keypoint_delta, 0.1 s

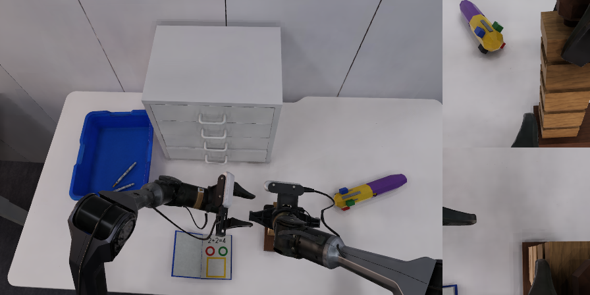R 124 843 247, 7 88 47, 99 -1 -12, 44. L 40 862 260, 91 40 -10, -11 0 -99, 70. Camera 1014, -3 89 46, 100 4 0

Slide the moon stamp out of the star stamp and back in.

R499505502543495502456496513 L500500500500500496501500505
